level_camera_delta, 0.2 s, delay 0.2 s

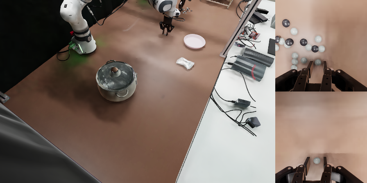R 256 842 1180, -1 100 -1, 84 0 -55, 35. L 455 838 1570, 0 100 -1, -50 -1 -87, 29. Camera 855, 0 84 54, 100 0 0

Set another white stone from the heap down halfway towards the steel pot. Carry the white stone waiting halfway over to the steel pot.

R502500501500500499499 L503503498501499500499
